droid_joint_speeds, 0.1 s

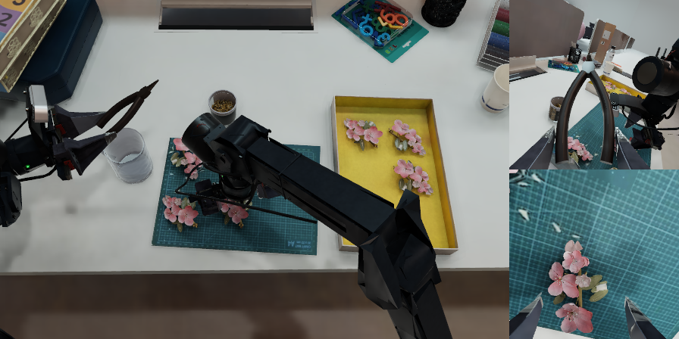R joints 47 125 107 -66 6 30, 320 7 50, 11 0 -99, 28 -96 3, 68. L joints 14 99 45 55 80 -16, 389 222 189, 41 -91 0, -87 -39 30, 49. Camera -3 -5 851, 43 -2 -90, -1 -100 2

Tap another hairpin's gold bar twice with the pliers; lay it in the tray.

[0.00, 0.02, -0.08, 0.12, 0.00, -0.02, 0.22, 0.00, 0.00, 0.00, 0.00, 0.00, 0.00, 0.66]
